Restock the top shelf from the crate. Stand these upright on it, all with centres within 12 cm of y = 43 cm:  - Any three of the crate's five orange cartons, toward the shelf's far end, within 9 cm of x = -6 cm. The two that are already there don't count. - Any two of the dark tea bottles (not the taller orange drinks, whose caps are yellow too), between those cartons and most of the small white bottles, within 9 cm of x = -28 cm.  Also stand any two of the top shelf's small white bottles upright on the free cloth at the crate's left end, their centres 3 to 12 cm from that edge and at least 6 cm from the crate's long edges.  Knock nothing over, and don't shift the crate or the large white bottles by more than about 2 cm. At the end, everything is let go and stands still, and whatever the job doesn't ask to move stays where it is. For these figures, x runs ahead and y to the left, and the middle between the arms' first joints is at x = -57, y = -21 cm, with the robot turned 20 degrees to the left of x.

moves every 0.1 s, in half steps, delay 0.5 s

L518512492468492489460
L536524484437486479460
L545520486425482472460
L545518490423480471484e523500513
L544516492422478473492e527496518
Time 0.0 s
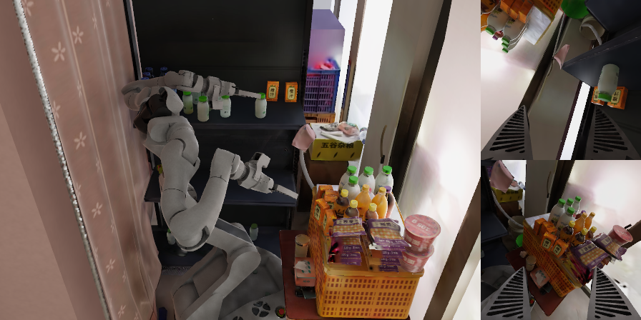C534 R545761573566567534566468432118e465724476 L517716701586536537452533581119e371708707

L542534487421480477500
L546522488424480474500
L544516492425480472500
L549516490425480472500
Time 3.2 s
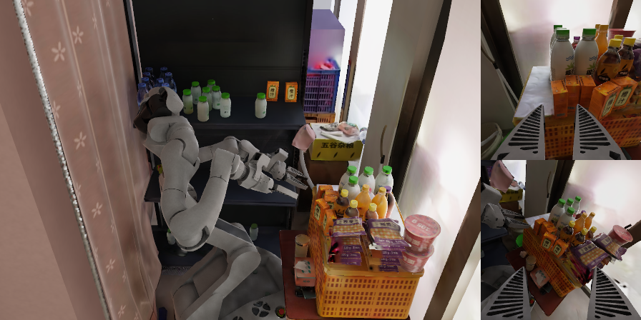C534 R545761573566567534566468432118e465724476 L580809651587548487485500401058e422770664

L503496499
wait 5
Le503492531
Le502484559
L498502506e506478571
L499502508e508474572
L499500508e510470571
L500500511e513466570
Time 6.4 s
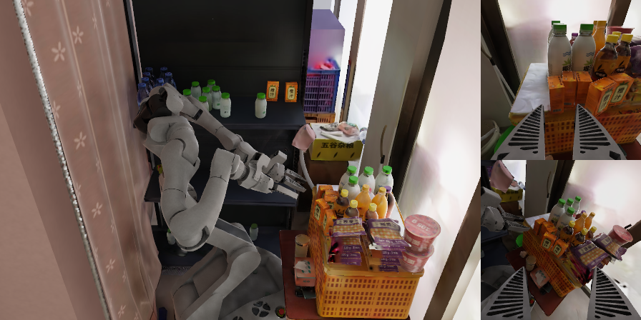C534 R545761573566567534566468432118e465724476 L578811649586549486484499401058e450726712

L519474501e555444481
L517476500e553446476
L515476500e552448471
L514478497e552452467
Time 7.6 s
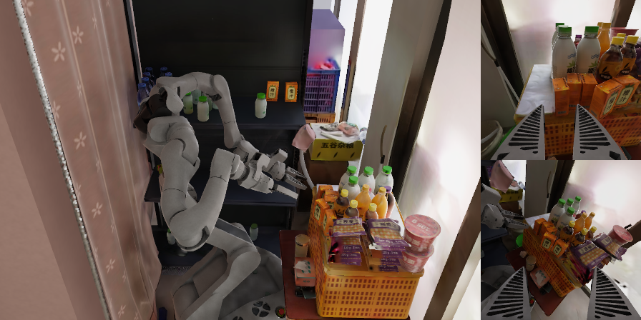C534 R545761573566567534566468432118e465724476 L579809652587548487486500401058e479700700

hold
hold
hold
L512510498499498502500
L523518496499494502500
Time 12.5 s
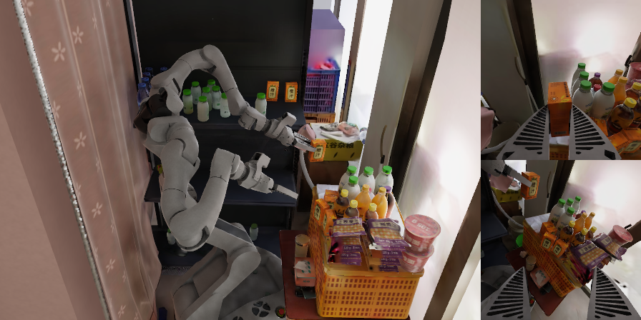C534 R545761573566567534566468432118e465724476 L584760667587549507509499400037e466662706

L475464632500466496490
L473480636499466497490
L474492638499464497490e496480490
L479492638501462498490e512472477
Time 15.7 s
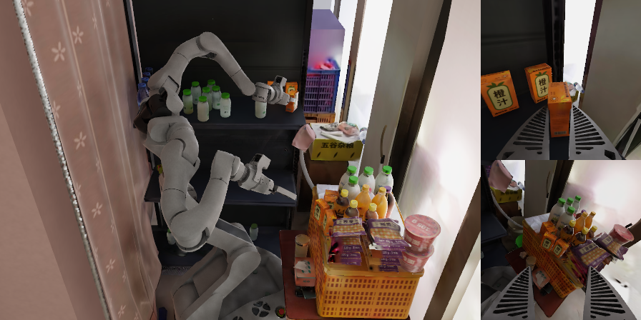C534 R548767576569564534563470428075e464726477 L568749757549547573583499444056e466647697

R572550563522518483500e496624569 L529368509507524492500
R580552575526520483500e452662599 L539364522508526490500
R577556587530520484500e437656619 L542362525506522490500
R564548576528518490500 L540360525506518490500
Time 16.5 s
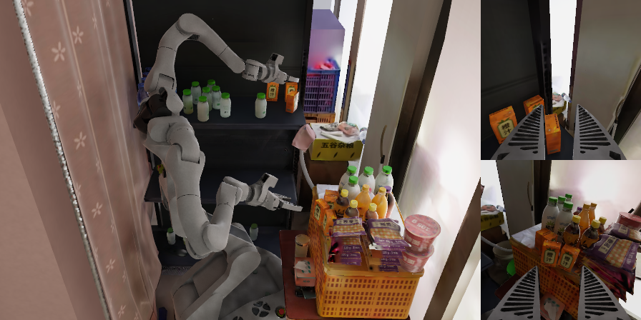C534 R563795598582547533544486411075e463748491 L570710751565541564571497430058e445628693

R512524518509506499500 L524372514510510491500
R511512515505504498500 L526370510511510489500e481500505
R510508513505504498500e472514538 L526378510510510491500e487506510
R507500509e467510534 L517416516507508494500
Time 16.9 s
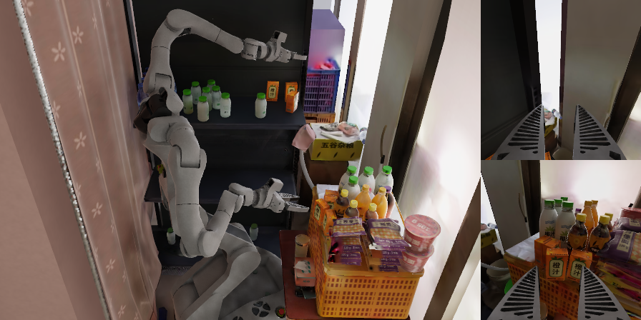C534 R571804607587540531535496406075e456762507 L577682755575530559562497422058e435625694

R497506501 L514438514506506496500
R496504499 L512454507505504498500
L511462504504504500500
Re485502511 L506486500e502504505
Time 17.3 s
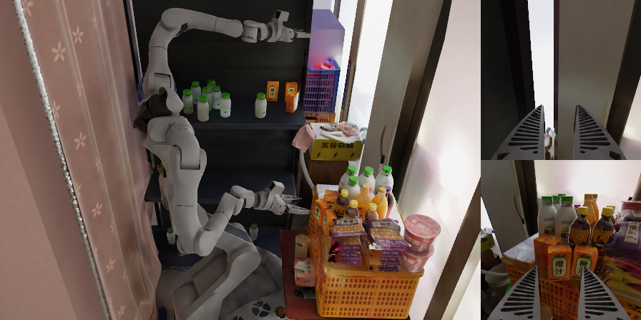C534 R574807610588537530532499405075e452765514 L583656757581520555556498417058e430625695

Re485502511 Le501506509
R496504500 L499512504
L501510503
L502508501
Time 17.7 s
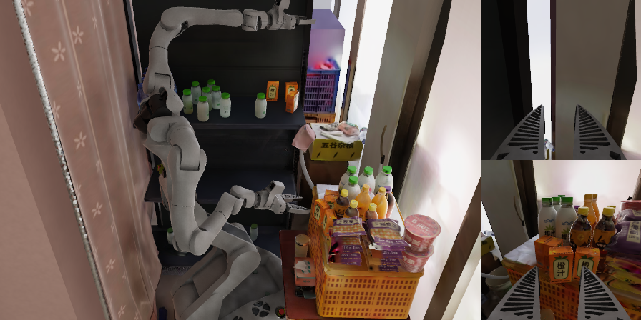C534 R573808611588538529531501405076e448766518 L585644759584516552553498415058e430625695

L500506500
L500506500
L500506500
L500504500
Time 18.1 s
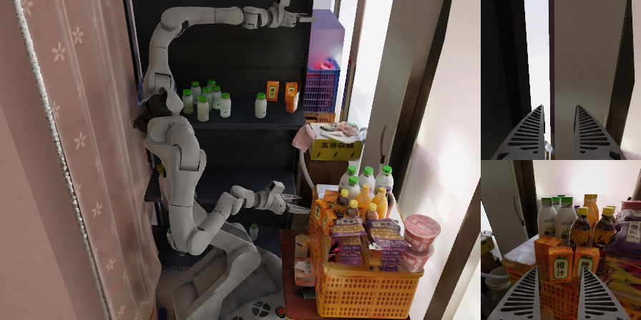C534 R573808611588538529531501405076e447766519 L585643759584516552553498415058e430625696

L500504500
L500506500
L500504500
L500504500
L500504500
L500504500
R513508505 L500504500
R524516510
R540522514500502500500
R546522519501504498500e520516547
R549522522e522514548
R552520521
R550510516
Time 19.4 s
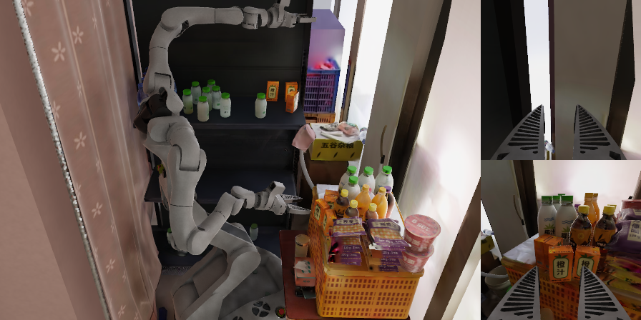C534 R575811611588538529531500405076e448767521 L585644759584516552553499415058e430625696

R542504513
R532504511
R527504509
R517500507
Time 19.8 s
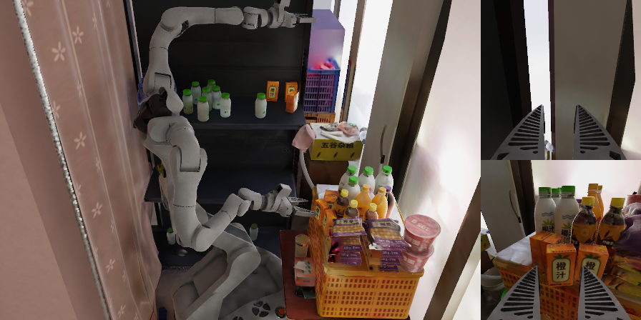C534 R584817614588538528530499405076e452769528 L585644759584517552553499415058e430625696

R509496506
R503496503
R501496503
R501496503
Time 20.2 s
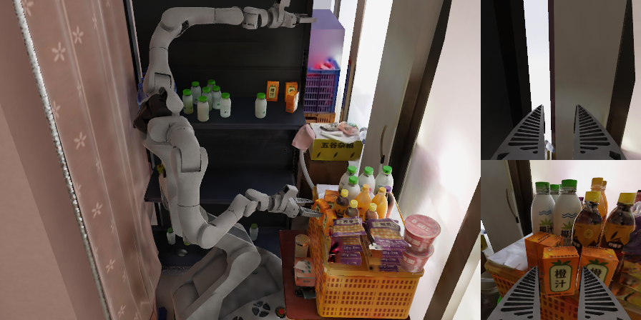C534 R590819616588538527530499405076e456770532 L585644759584517552553499415058e430625696

R501496503
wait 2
R502498501502500501460
R502498501502500501460
R502500501500500500460
R502500501500500500460
R502500501500500500460
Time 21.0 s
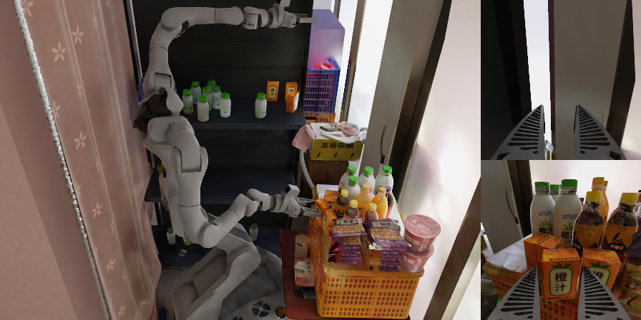C534 R591818616589537527530499405076e457771533 L585644759584517552553499415058e430625696

hold
hold
R500460496
R499422491
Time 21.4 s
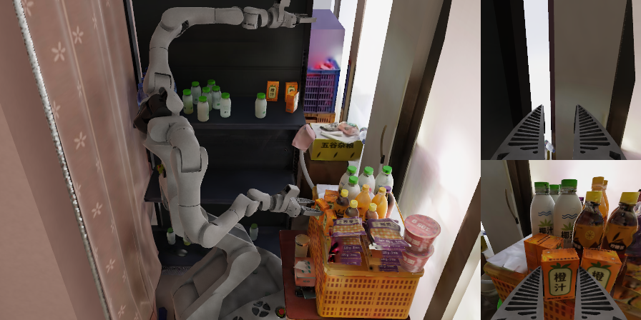C534 R591818616588538528530500405060e457771532 L585644759584517552553499415058e430625696

R491388490
R480378496
R473370508
R467372517
R471380540501490498490e502508555
R475390557501480498490e510506560
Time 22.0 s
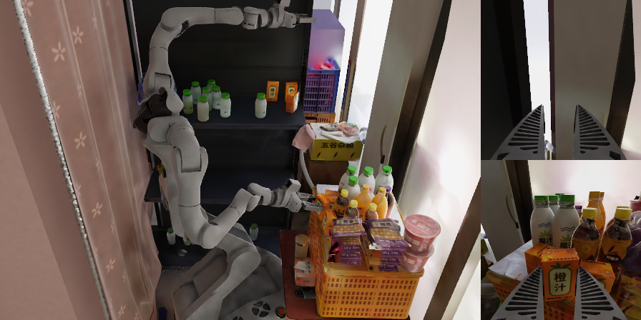C534 R591805615588538527529500404060e458770531 L585644759584517552553499415058e430625696

R475408572500466500490
R476414585503454499490
R477412590501450498490
R477410594499452497490
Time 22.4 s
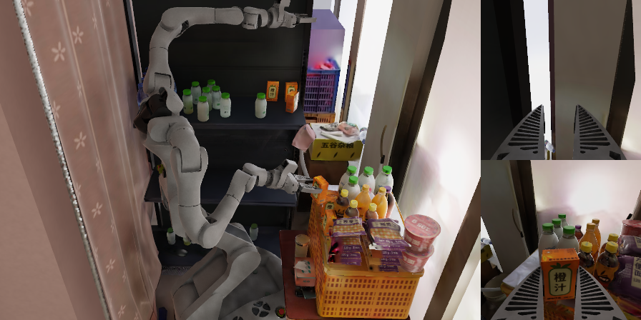C534 R585780619588538530533500405060e461771534 L585644759584517552553499415058e430625696

R479406601500452496490e636462511
R481408602500452496490e646446501
R488416599498462495490
R485424606498470495490
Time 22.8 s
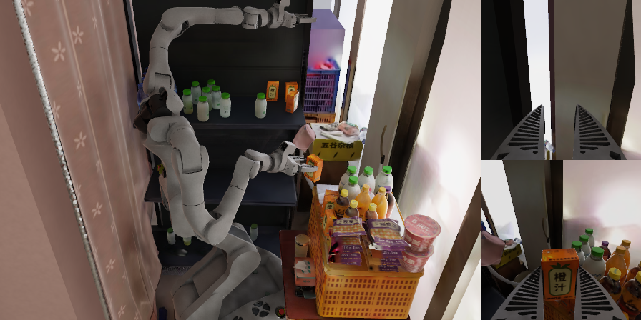C534 R579764636574539555559502419060e472769539 L585644759584517552553499415058e430625696

R477436620499486497490e572452578
R478444625e545458598
R483444629503504497490
R479446632505504498490
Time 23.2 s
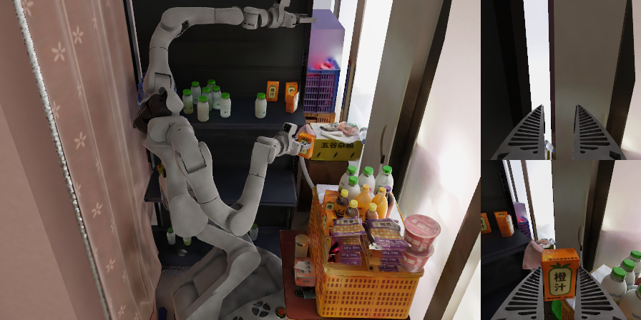C534 R573748657553538576582501442060e494762545 L585644759584517552553499415058e430625696

R475450632e506452602
R475450632503504499490e504444597
R483458633
R486466637
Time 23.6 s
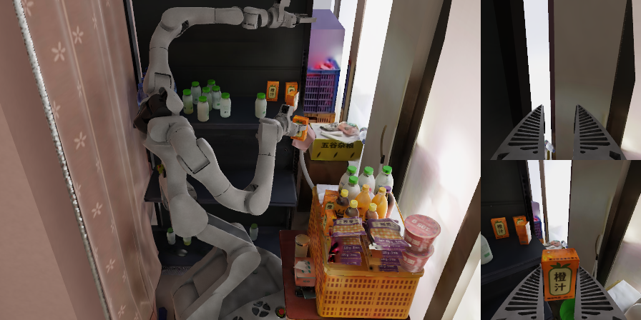C534 R568739685549539578584500446059e506752564 L585644759584517552553499415058e430625696

R503490631
R511510627503496499490
R517526597
R520532568501498498490
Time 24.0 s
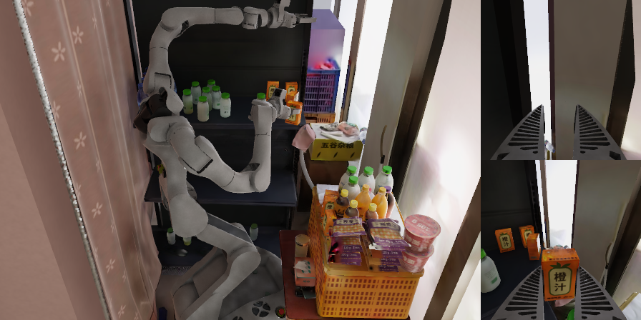C534 R563733711551539577583500445059e505743582 L585644759584517552553499415058e430625696

R513538538
R509536516
R504530506
R502530501e507510488
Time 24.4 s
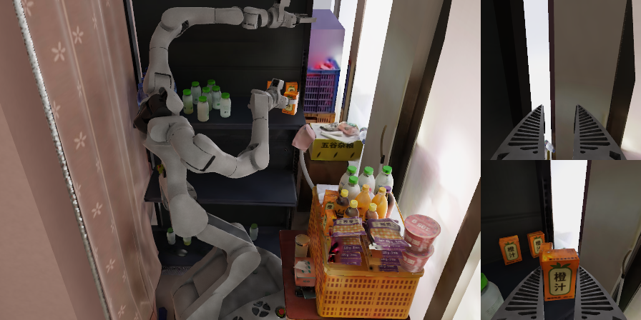C534 R564737732549538578585500447059e505735592 L585644759584517552553499415058e430625696

R504522500e510508487
R510514497
R507506499
hold
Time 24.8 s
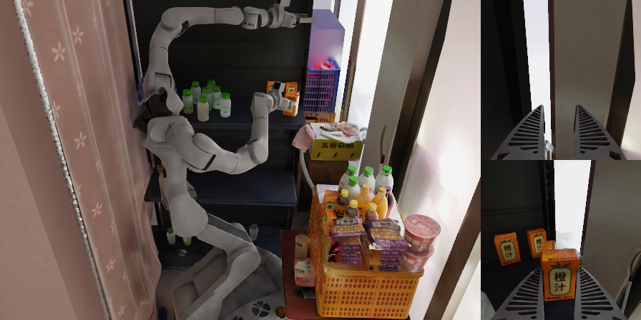C534 R565744737549538579585500447059e504733594 L585644759584517552553499415058e430625696

hold
hold
hold
hold
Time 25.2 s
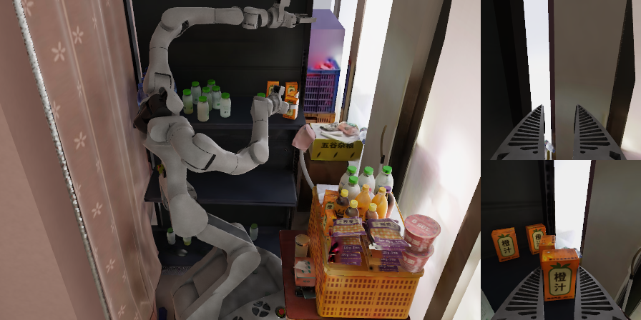C534 R566747737549538579585500447059e505734593 L585644759584517552553499415058e430625696

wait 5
R500500500500500500518
R500498500500500500518
R500498500500500500517
R498500499500500500504
hold
hold
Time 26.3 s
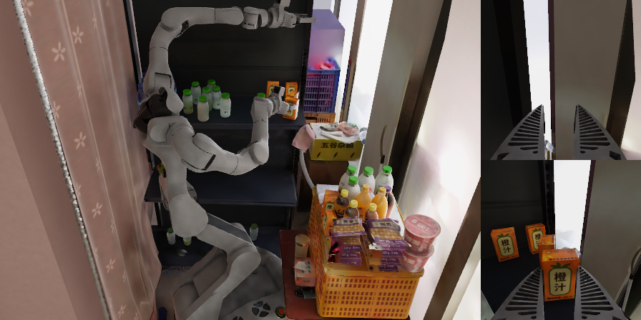C534 R566748737549538579585500447060e505734593 L585644759584517552553499415058e430625696

hold
R484482470
R466462441
R431452431501490503500
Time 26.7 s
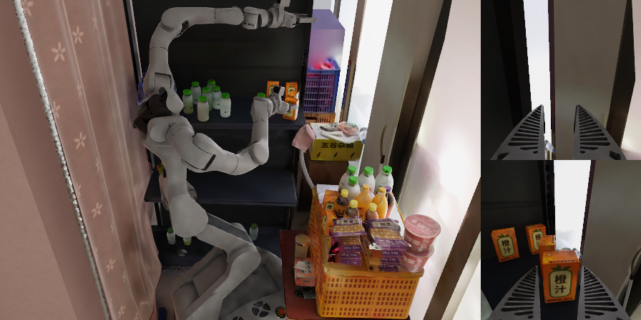C534 R566747737549538579585500447075e505735592 L585644759584517552553499415058e430625696

R406448434501482503500
R396458469501468503500
R393468504501456503500
R419474519497454501500
R441476524494456498500
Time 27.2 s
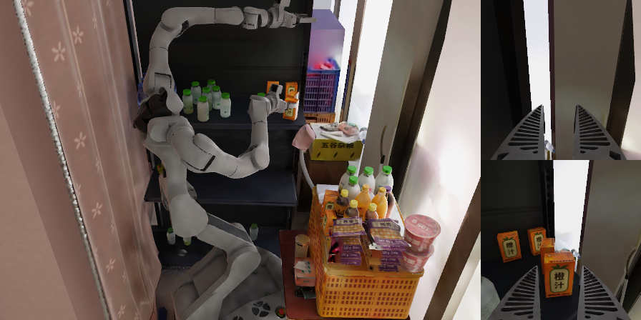C534 R559739728548537580586500449075e506738588 L585644759584517552553499415058e430625696

R459484520493466497500
R474484516495474496500
R481486514497480497500
R491488511497486497500
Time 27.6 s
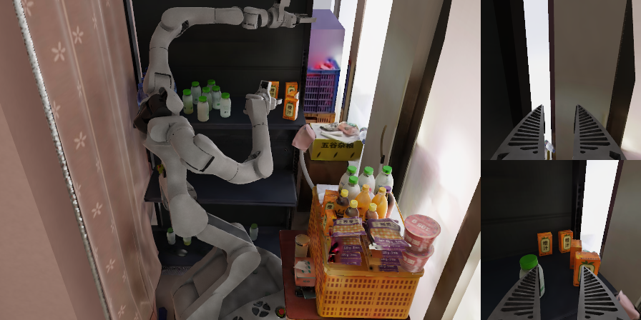C534 R536732728520537591597503478075e512737582 L585644759584517552553499415058e430625696

R493490508498490499500
R493490508498492499500
R496494505
R499494502
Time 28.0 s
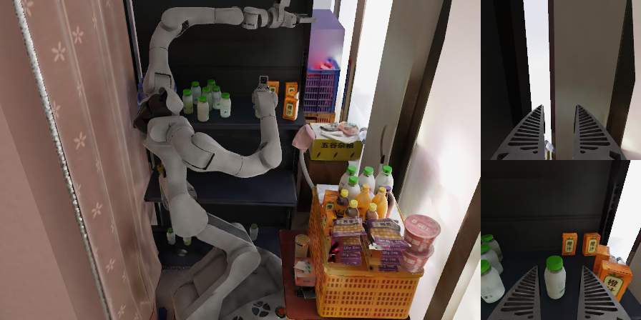C534 R530730731504540592600501495075e519730582 L585644759584517552553499415058e430625696

hold
hold
hold
R497510512500500500485
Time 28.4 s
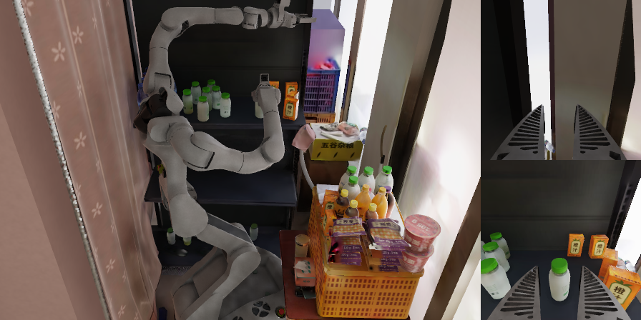C534 R529729732500541591600500500075e521726582 L585644759584517552553499415058e430625696

R497522523500500500485
R497534535500500500492
R497540544
R495538550
R495532554
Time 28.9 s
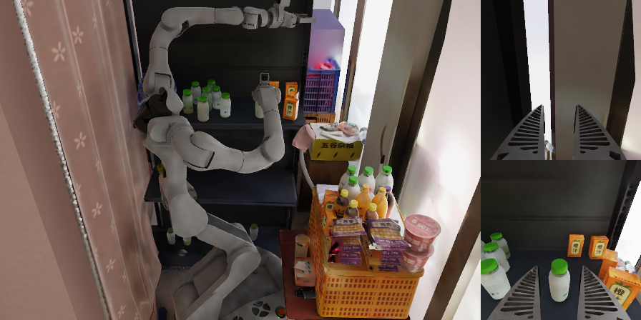C534 R529729733500541591600500500068e520725583 L585644759584517552553499415058e430625696

R495522550
R495514543
R495508533
R496506526
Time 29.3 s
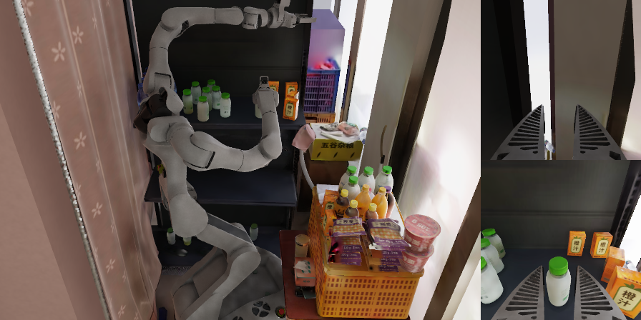C534 R530738741500541591600500500058e517726587 L585644759584517552553499415058e430625696

R497502514
R498498506
R497498501
hold
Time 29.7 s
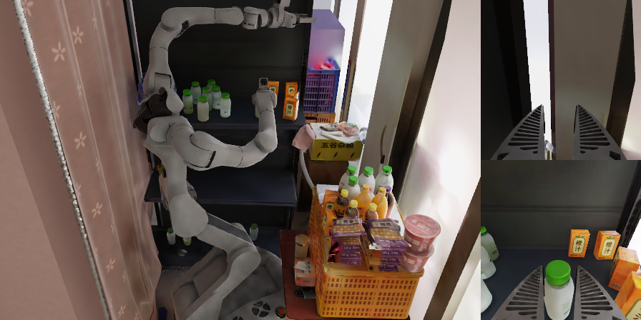C534 R529742749500541591600500500058e514724592 L585644759584517552553499415058e430625696

hold
hold
R499498502500500500460
R499498502500500500460
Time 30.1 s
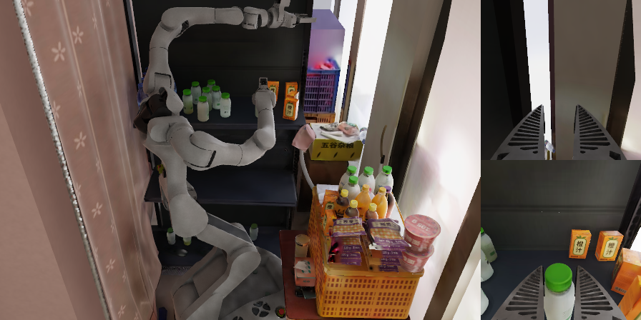C534 R529742751500541591600500500058e512723594 L585644759584517552553499415058e430625696

R500498500500500500460
R500498500500500500460
R500500500500500500460
R500500500500500500460
R501460496
R501420492
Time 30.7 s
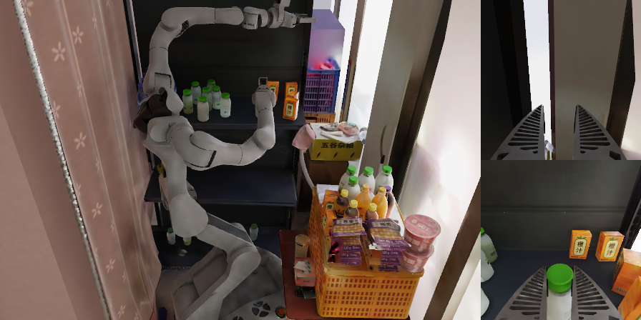C534 R529742751500541591600500500044e512723594 L585644759584517552553499415058e430625696

R508412447502502501490
R514434402502506501490
R528478371499508502490
R527506362497510501490
R526528360497514501490
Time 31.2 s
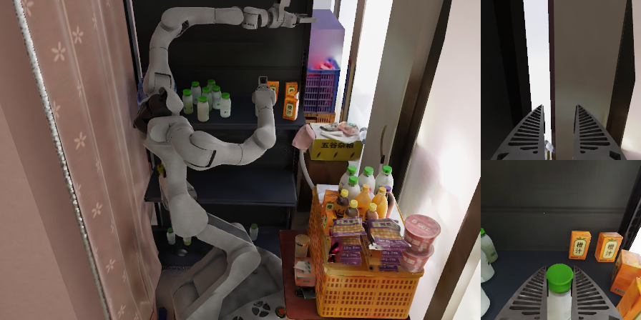C534 R530735750500541591600500500044e514723592 L585644759584517552553499415058e430625696

R517540362497516501490
R510564368497520503490
R506576373497522501490e470582397
R520588385499522504490e472570387
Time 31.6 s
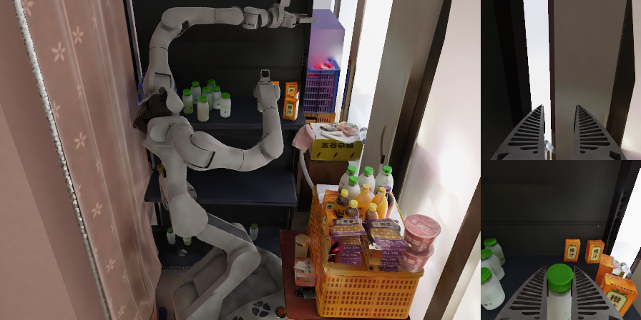C534 R533725728505540592600500495044e520727581 L585644759584517552553499415058e430625696

R549584395499524502490
R586576420499526502490
R610568445499524502490
R625556462499520502490
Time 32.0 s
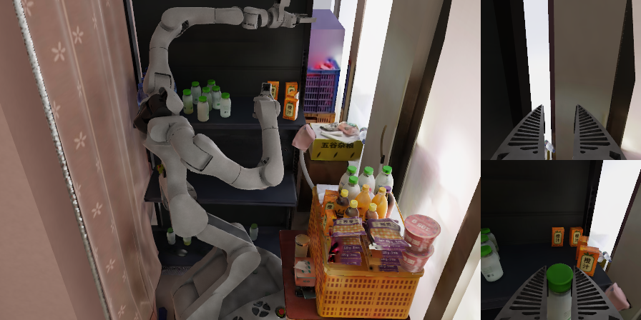C534 R536734702518540590598499481044e518741564 L585644759584517552553499415058e430625696

R631552469499518502490
R634548472500516500490
R630548472500516500490
R632544471500516500490
